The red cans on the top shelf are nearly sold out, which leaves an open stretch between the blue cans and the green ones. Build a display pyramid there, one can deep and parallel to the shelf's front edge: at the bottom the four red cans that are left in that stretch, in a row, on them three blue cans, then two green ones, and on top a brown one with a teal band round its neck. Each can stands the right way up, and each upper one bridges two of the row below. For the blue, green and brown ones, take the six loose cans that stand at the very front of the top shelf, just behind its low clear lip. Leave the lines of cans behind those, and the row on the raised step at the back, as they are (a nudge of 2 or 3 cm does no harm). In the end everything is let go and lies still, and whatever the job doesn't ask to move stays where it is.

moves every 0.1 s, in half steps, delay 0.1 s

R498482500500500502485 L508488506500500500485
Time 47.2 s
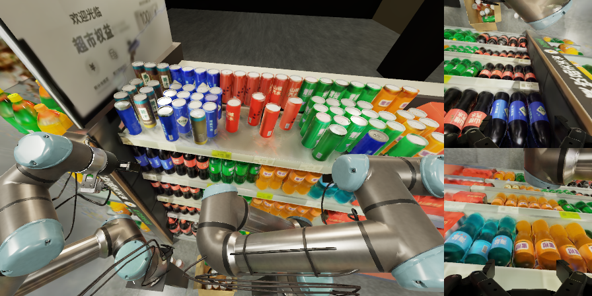C548 R604631329506587548400502508088 L412636343503588547400499507088

R496464500500498504485 L515478509500502500485
R486430503500496504485 L531460520502504500485
R476404505500492504490 L546444530504506500490
R455378512502486502494 L562426541508508498500
R437358517502480502500 L575414548510510497500
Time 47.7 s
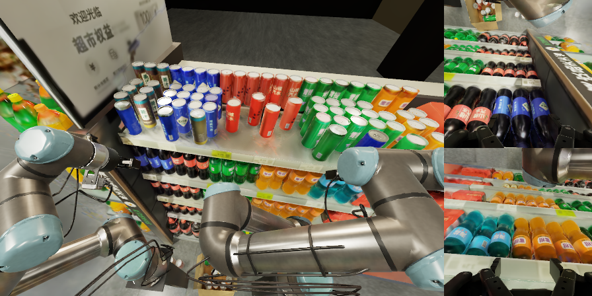C548 R602622329504587549400501506073 L416631345504588547400499509072

R419350524502476500500 L583402552512510497500
R405346529502474500500 L589396553514512497500
R423384524502480500500 L568418542512508497500
R417390528502480500500 L568416540514508497500
R412392535502482500500 L568410540516508497500
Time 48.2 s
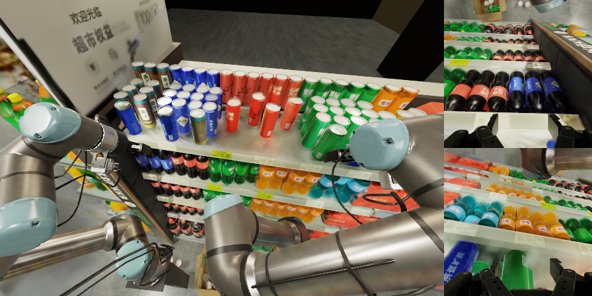C548 R590602333498587550400501494073 L428618353507585552401500514072

R404388541504482500500 L574398542520510497500
R394384548504484502500 L578388544524510497500
R389382556504486502500 L578380544528512497500
R385382562504490502500 L578376542530512494500
R389392566504494502500 L570382536530510494500
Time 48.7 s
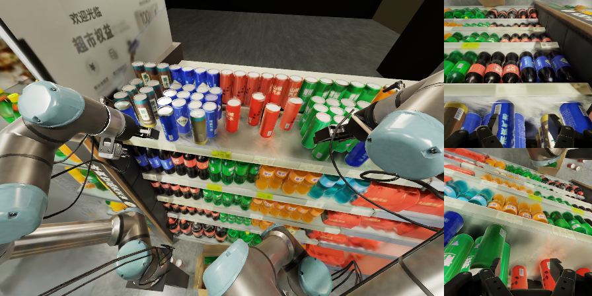C548 R577587338494586550401501486073 L438604358511579560402500518072

R395400566 L564388533528510495500
R411416561504502500500 L551404525524508495500
R423428554 L543420520522506495500
R446450539 L529444512516504495500
R465468526 L519464509510502497500
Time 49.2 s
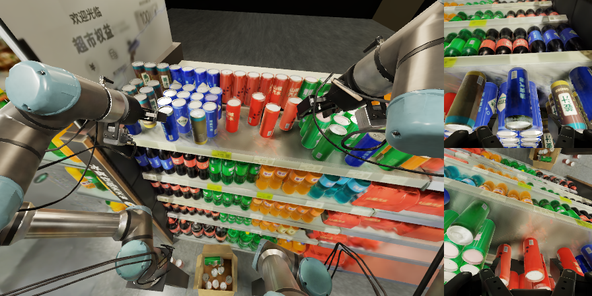C548 R561572348493586551401501485073 L447587363517569571403500523072

R481482515 L510480505
R490492509 L504488502
R496496504 L502494502
hold
R504502498
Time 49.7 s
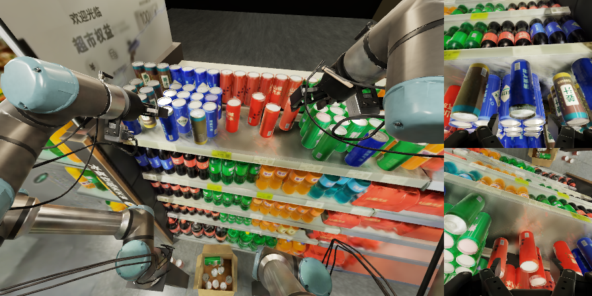C548 R558569350493585552401501486073 L448585364517567572403500524072

R504504498
R504504498
R504504496
R502502496
hold
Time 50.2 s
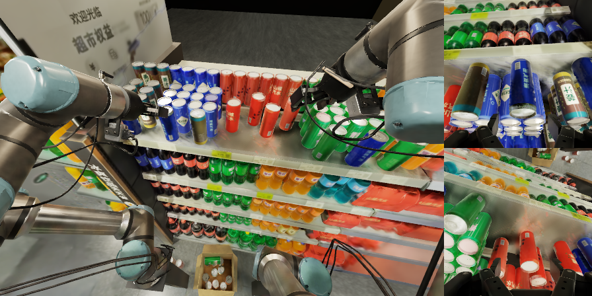C548 R559569350493585552401501486073 L448585364517567572403500524072

hold
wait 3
R497502524500498500500
R488508583496488500500
R467526662490478499500
R433554738484466497500
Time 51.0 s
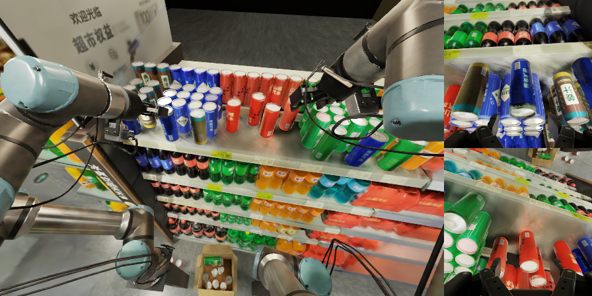C548 R558570355492586551401501483073 L448585364517567572403500524072

R437550708486470497500
R404578733486466495500
R384594725486466495500
R403580673490474497500
R411572641492478496500
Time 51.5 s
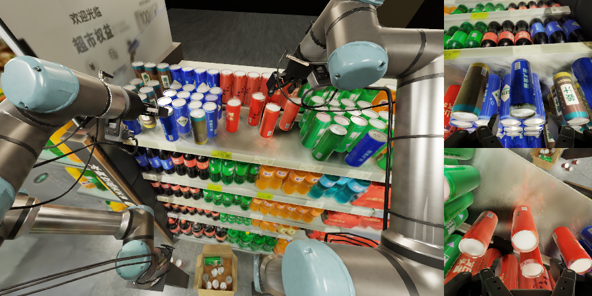C548 R548579385486589543405501468073 L448585364517567572403500524072

R439550589494486498500
R461532554496492498500
R478518529
R489508517
R496504508
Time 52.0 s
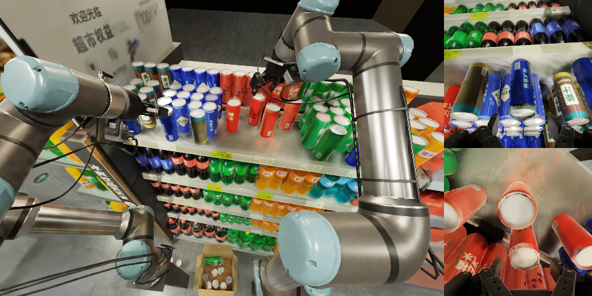C548 R539586399484591539408501461073 L448585364517567572403500524072

R498502504
hold
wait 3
R500506502
R500512502
R498522504
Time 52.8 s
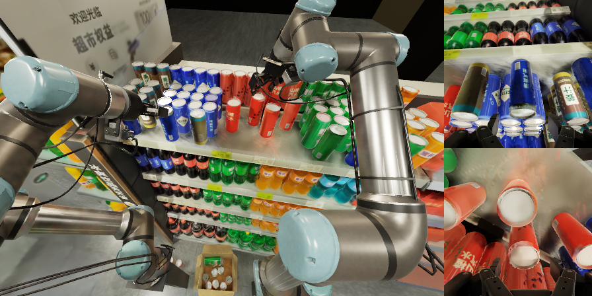C548 R538587400484591538408501461073 L448585364517567572403500524072

R498530506
R496534506
R496536506
R498528504
R498528504
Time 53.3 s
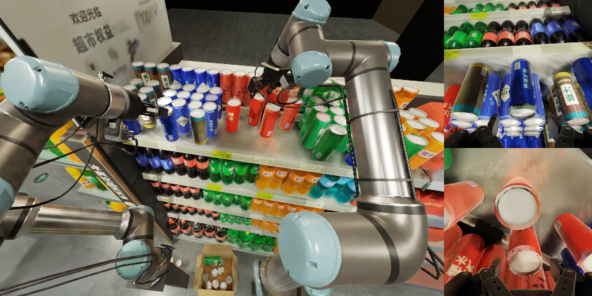C548 R538592401484591538408501461073 L448585364517567572403500524073

R498526504
R498524502
R498524502
R498522502
R498518502
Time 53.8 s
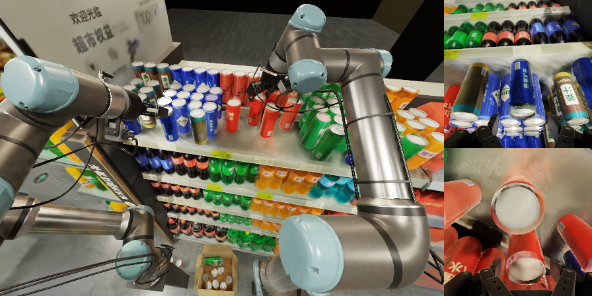C548 R538596402484591538408501461073 L448585364517567572403500524073

R498516500
R498514500
R500512500
R500510500
R500506498500500500460
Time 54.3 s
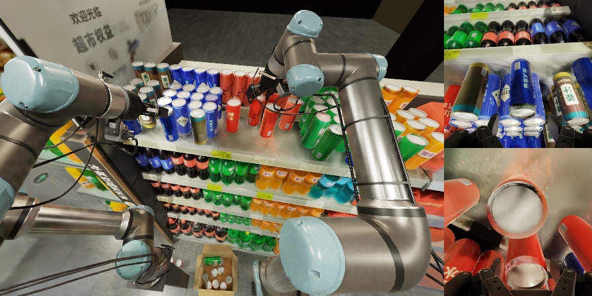C548 R537598403484591538408501461073 L448585364517567572403500524073

R500504498500500500460
R500502498500500500460
hold
R500500498500500500460
R500498498500500500460
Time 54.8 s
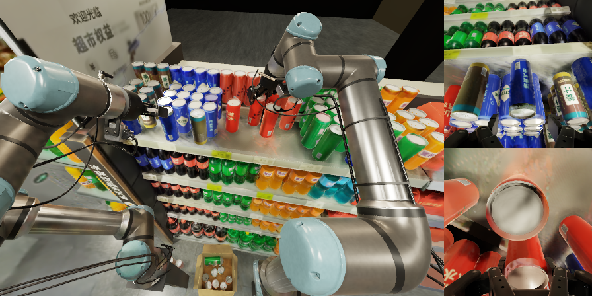C548 R537599403484591538408501461058 L448585364517567572403500524073

R500498498500500500460
R500498498500500500460
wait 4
R500492500
R500484500
R496474494
R491468488
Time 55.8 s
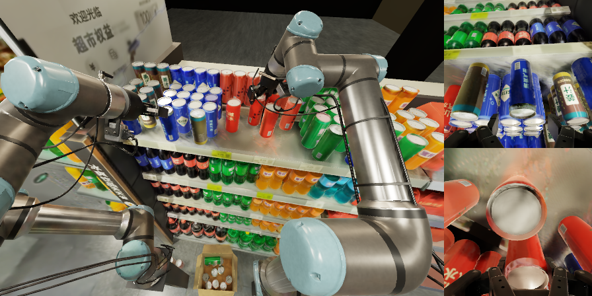C548 R537597402484591539408501461058 L448585364517567572403500524073

R491476490
R492484492
R496492496
hold
hold
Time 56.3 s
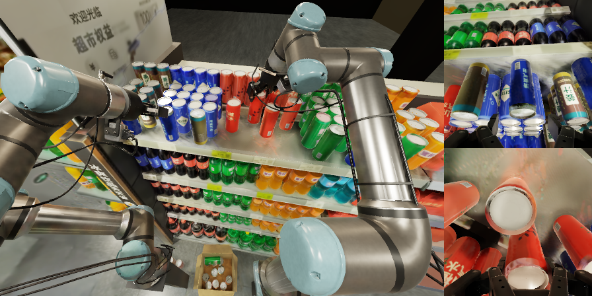C548 R536594400484591539408501461058 L448585364517567572403500524073

R500504502
R500504502
R500504502
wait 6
R496500494500488500490
R491500488500476500490
R485500481500464500490
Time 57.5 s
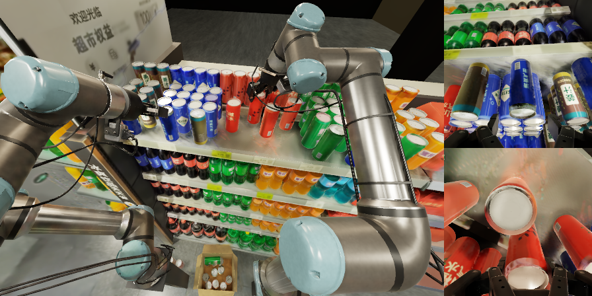C548 R536594401484591538408501460058 L448585364517567572403500524073

R481500473500454500490
R478500467500452500490
R476500465502452500490
R476502465502456502490
R476502465500460502490
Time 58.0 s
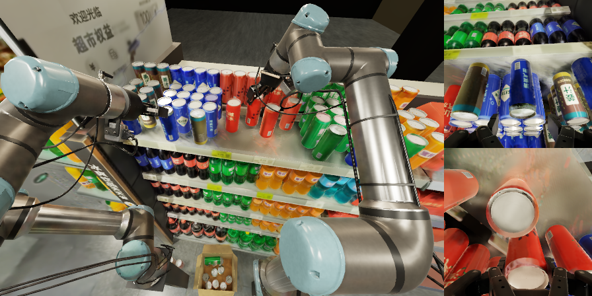C548 R533595397476591533419501441058 L448585364517567572403500524073

R476502465500468502490
R476502465500474500490
R476502465500480500490
R476504465500484500490
R478506467500490500490
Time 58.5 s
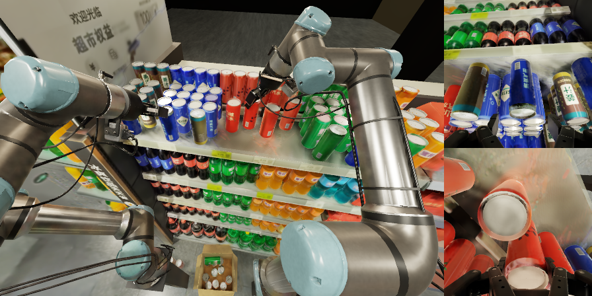C548 R530595392471591529430500428058 L448585364517567572403500524073

R480510471500492500490
R485512477
R489512483
R493510488
R496508492
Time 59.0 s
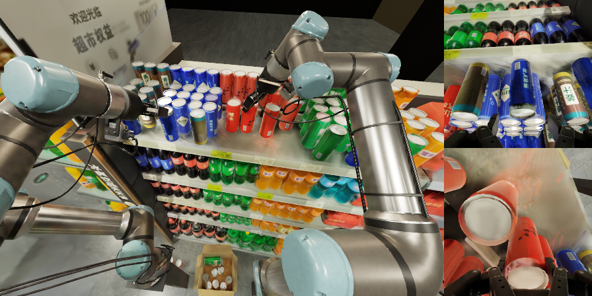C548 R527598388470591528433500426058 L448585364517567572403500524073

R498504496502500500516
R498502496502500500516
R500500498502500500516
R500498498500500500516
R502490496500500500516
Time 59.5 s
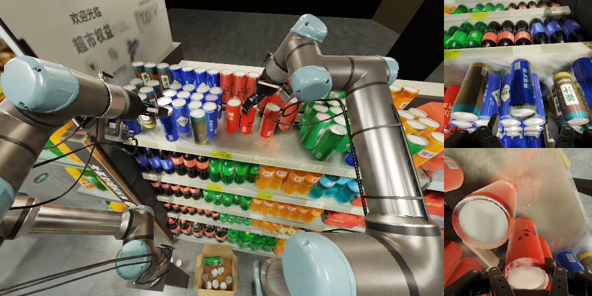C548 R527598388469591528433501426064 L448585364517567572403500524073

R504482496
R508460492
R510444491
R514432491
R515424489
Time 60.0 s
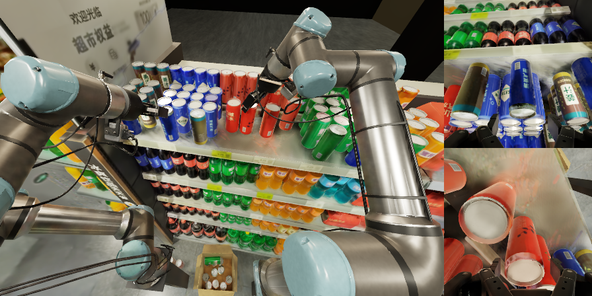C548 R527594387470591528433501426073 L448585364517567572403500524073

R512440491
R510458493
R506476498
R504488500
R502496502
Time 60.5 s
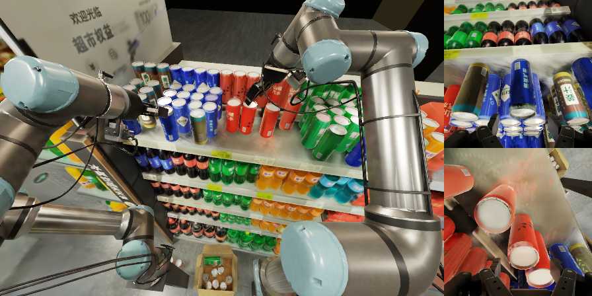C548 R529586386470591528433501426073 L448585364517567572403500524073

hold
hold
hold
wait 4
R546500492500510500500
R625500473500526500500
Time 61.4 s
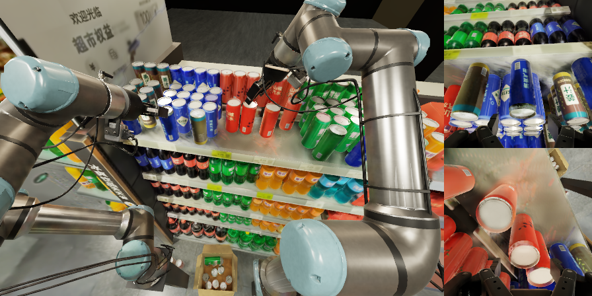C548 R529586386470591528433500426073 L448585364517567572403500524073

R662502461500536500500
R642500462500532500500
R601502471500522500500
R555500481500512500500
R527500489
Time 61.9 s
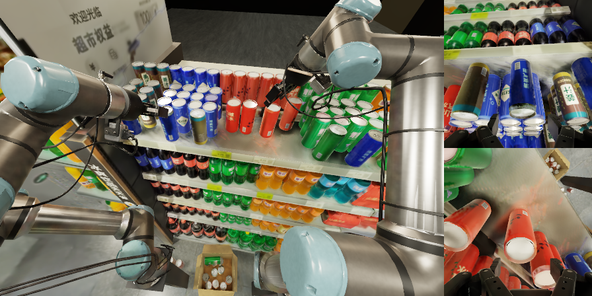C548 R548586382474591532423500436073 L448585364517567572403500524073

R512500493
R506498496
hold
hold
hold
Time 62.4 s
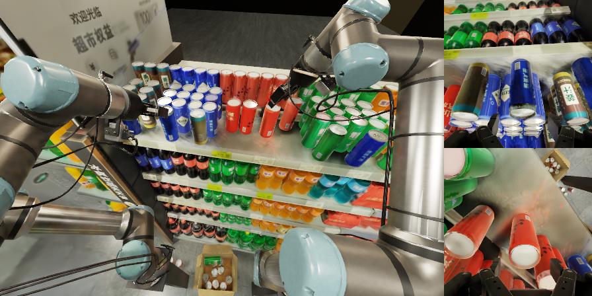C548 R550586381474591532422500437073 L448585364517567572403500524073

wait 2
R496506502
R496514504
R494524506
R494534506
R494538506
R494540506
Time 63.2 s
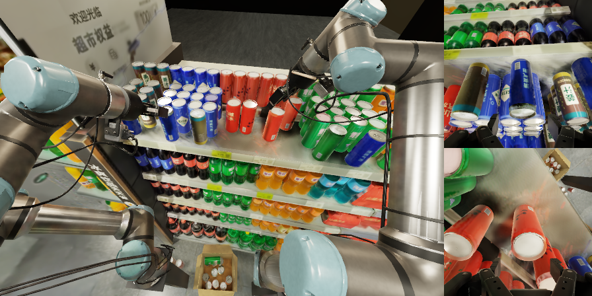C548 R549589382474591532423500437073 L448585364517567572403500524073

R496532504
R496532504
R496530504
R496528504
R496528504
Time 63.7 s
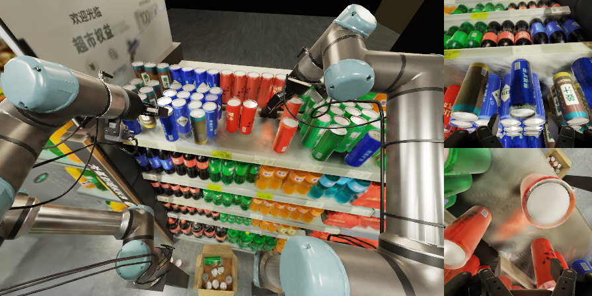C548 R549593382474591532423500437073 L448585364517567572403500524073

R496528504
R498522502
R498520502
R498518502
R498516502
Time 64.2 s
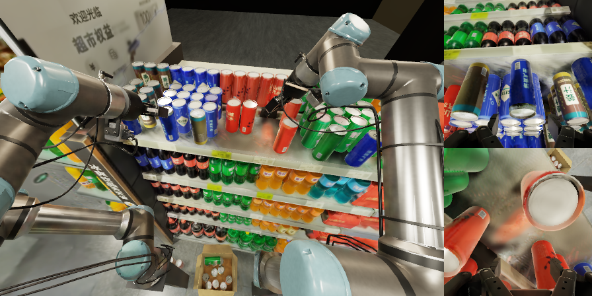C548 R548597383474591532423500437073 L448585364517567572403500524073

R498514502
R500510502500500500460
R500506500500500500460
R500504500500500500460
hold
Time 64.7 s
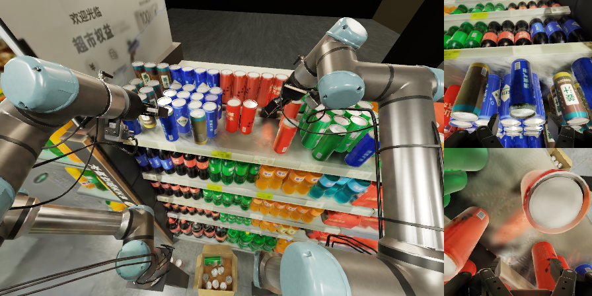C548 R548598383474591532423500437064 L448585364517567572403500524073

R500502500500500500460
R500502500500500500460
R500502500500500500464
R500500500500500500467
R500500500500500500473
